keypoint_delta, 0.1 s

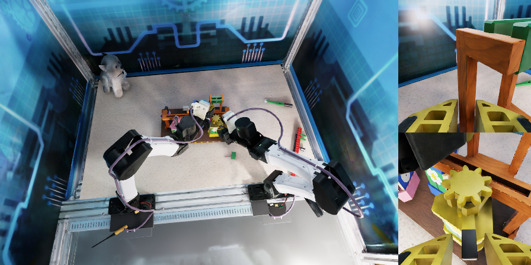R 86 843 466, -53 53 66, 78 1 62, 24. L 29 778 544, 52 2 86, 86 -1 -52, 12. Camera 982, -2 89 47, 100 2 0

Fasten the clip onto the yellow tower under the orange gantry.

R508499490500509492507509497 L500500500490500506510500494
